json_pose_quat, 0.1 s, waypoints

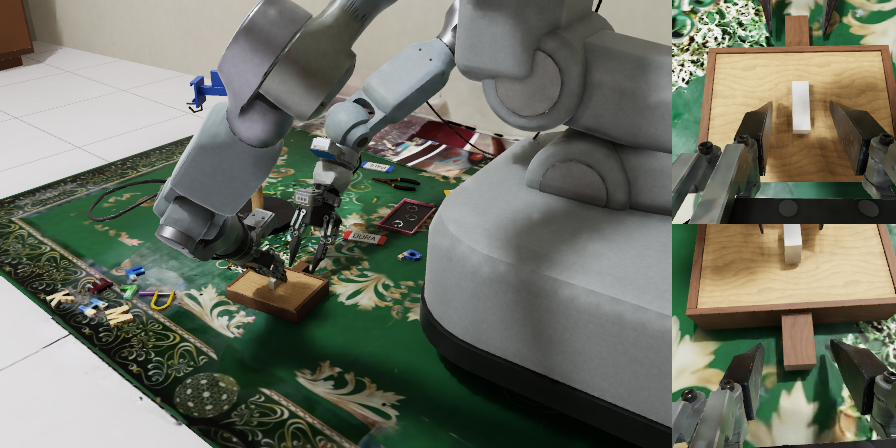R 317 164 24, -6 64 -77, 99 10 0, 49. L 307 256 51, 7 -64 -77, -99 -10 0, 41. Camera -365 993 696, 51 -71 -48, -81 -58 -1
{"right": {"position": [0.317, 0.164, 0.024], "rotation": [0.252, -0.629, -0.699, -0.228], "gripper": 0.049}, "left": {"position": [0.307, 0.256, 0.051], "rotation": [0.229, 0.697, -0.630, 0.255], "gripper": 0.041}}

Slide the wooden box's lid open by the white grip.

{"right": {"position": [0.315, 0.166, 0.019], "rotation": [0.255, -0.631, -0.695, -0.232], "gripper": 0.048}, "left": {"position": [0.308, 0.254, 0.046], "rotation": [0.231, 0.696, -0.627, 0.262], "gripper": 0.040}}
